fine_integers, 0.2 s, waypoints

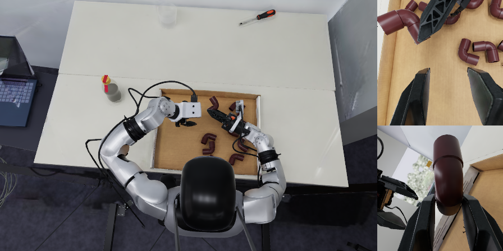R 332 -23 116, 46 88 5, 49 -21 -85, 22. L 291 35 147, 11 -64 -76, -99 -2 -12, 37. Camera -24 53 1003, 32 0 -95, 5 -100 2
33202,-2292,11633,-15795,-598,-8266,2205,29074,3521,14733,18355,-18727,7971,3700

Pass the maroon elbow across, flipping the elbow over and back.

33102,-2225,11687,-15603,-6539,-13797,942,29064,3530,14729,18334,-18744,7969,3778
